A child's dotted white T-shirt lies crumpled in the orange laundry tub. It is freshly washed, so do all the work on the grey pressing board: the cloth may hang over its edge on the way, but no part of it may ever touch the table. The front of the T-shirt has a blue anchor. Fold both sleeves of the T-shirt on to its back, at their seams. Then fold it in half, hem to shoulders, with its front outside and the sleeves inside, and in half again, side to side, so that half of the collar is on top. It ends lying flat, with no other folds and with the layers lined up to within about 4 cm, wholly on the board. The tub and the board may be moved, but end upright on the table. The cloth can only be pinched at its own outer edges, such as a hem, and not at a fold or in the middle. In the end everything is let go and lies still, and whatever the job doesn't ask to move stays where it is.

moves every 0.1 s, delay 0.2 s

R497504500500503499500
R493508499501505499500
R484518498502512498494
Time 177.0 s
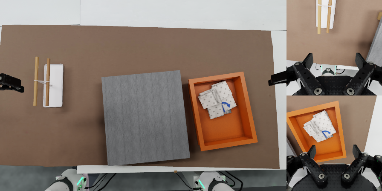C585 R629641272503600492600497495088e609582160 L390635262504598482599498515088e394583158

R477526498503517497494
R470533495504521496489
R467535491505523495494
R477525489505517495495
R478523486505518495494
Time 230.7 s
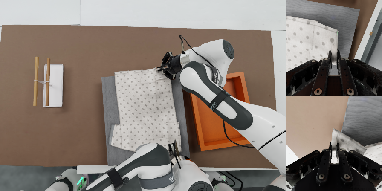C585 R524696300445583503515513402012e603601195 L535686197499600500524500403012e424590162

L477509491500495499490
L479505493500496499490
L482501494499496498490
L485498495499497498490
L487497496499497498490
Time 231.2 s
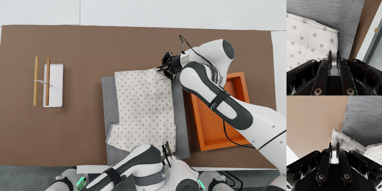C585 R524696300445583503515513402012e603601195 L530695195499600501526501404012e423589161

L488497496500497499490
L489497496500497499490
L490497496500497499490
L490497497500497499490
L490496497
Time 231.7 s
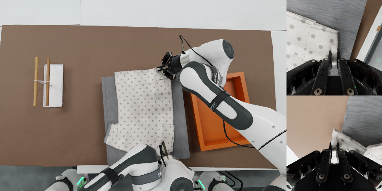C585 R524696300445583503515513402012e603601195 L528697194499600501528501404012e422588160

L490496497
L490496497
L490496497
L491496497
L492496497
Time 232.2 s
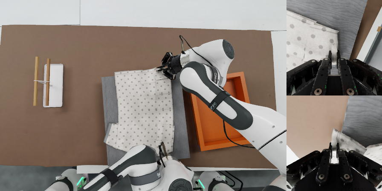C585 R524696300445583503515513402012e603601195 L528697194500600501529501404012e421588159

L494496498
L497496498
L501496498
L503497499
L504497500
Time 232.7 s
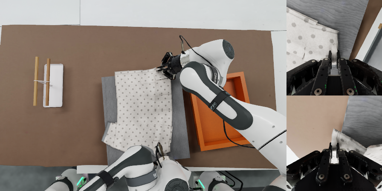C585 R524696300445583503515513402012e603601195 L525697194499600500532501405012e420587158

L503498501
L503498501
L503498501
L502498501
L502499501
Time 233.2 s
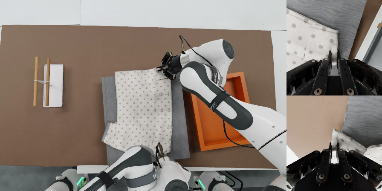C585 R524696300445583503515513402012e603601195 L525697193500600501531501405012e419587158

L502499501
L502499500
L502499500
hold
hold
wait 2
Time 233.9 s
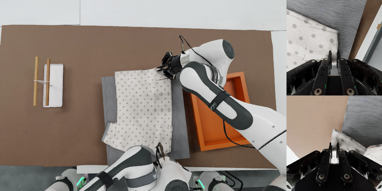C585 R524696300445583503515513402012e603601195 L526696194500600501530501405012e419587158

L504494501
L507488502
L516471506
L523458508
L532447511
L538442512
L544443514
